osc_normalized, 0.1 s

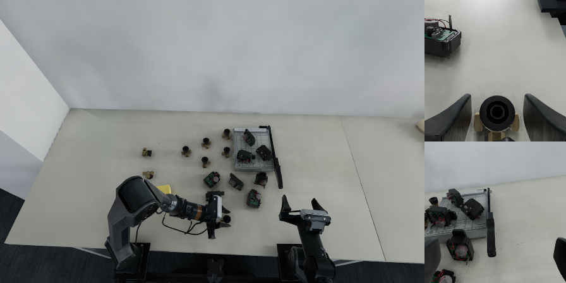R 179 -293 150, 96 0 -28, -4 -99 -13, 99. L 143 -48 14, 1 -80 -59, -100 -1 0, 45. Camera -94 -2 937, 54 2 -84, 4 -100 0

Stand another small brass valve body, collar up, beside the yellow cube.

[0.000, 0.000, 0.000, 0.000, 0.000, 0.000, -1.00, 0.050, 0.059, 0.073, -0.006, -0.027, 0.053, 0.09]
